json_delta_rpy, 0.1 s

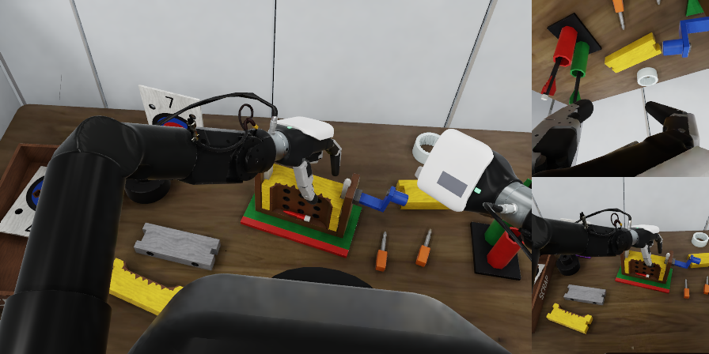R 437 -247 235, 52 -34 -78, 55 84 1, 57, tips -5 101 187, -5 177 181, -14 122 115, -33 124 111, -52 128 109. L 529 -65 114, -26 -39 -88, 83 -56 0, 61, tips 9 100 185, 8 180 179, 17 123 114, 36 124 110, 55 128 108. Camera -3 21 815, 61 2 -79, 4 -100 0

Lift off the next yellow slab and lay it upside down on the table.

{"right": {"grip": 0.59}, "left": {"position": {"x": 0.0, "y": 0.0, "z": -3.3}, "grip": 0.64}}
